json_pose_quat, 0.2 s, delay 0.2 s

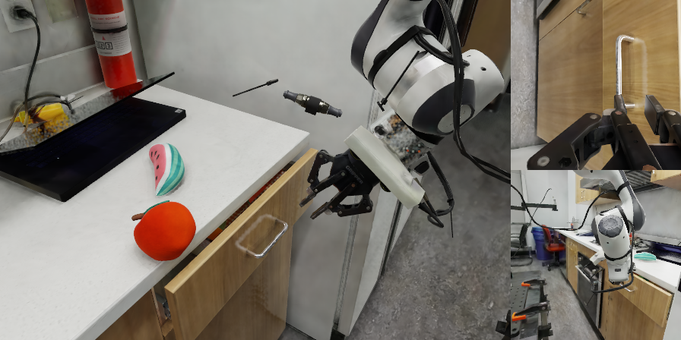R 566 -39 163, 51 42 -75, 81 7 58, 26. Camera 319 425 610, 52 -63 -58, -77 -63 0
{"arm": {"position": [0.566, -0.039, 0.163], "rotation": [0.071, 0.590, 0.727, 0.344], "gripper": 0.026}}

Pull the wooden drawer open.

{"arm": {"position": [0.575, -0.025, 0.144], "rotation": [0.070, 0.589, 0.728, 0.344]}}
